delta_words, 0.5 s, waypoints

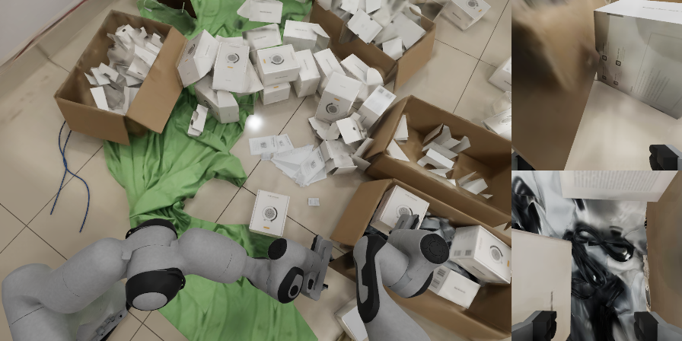R 454 940 77, 9 99 13, -53 16 -83, 59. L 267 1028 -22, 69 67 -25, -34 0 -94, 78. Camera 1092, 1 94 33, 100 -1 0

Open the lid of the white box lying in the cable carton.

R right 6 up 22 away 7 tipaway 6 ccw 1 tipright 4 open 2 L right 0 open 1
